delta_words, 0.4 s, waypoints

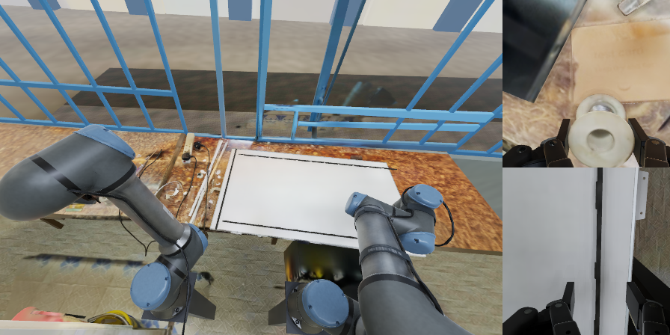R 524 774 295, 3 100 0, -13 0 -99, 49. L -702 862 500, 0 100 0, 90 0 44, 54. Camera 899, 2 77 64, 100 -3 0

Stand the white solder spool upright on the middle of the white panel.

R right 0 open 1 L left 1 up 27 away 1 tipaway 0 close 40
